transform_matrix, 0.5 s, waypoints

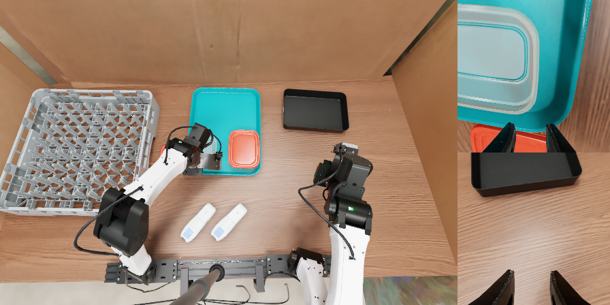R 286 -341 234, 68 -22 -70, -29 -96 2, 21. L 362 89 74, 21 3 -98, -98 6 -21, 22. Camera 54 -33 945, 37 0 -93, -4 -100 -1
right matrix: 0.674 -0.291 0.679 0.286 -0.191 -0.957 -0.220 -0.341 0.713 0.018 -0.701 0.234; gripper: 0.021
left matrix: -0.051 -0.975 0.215 0.362 -0.998 0.058 0.029 0.089 -0.041 -0.213 -0.976 0.074; gripper: 0.022

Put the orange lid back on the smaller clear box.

right gripper: 0.022
left matrix: -0.111 -0.994 0.001 0.348 -0.994 0.111 0.005 0.205 -0.005 0.000 -1.000 0.095
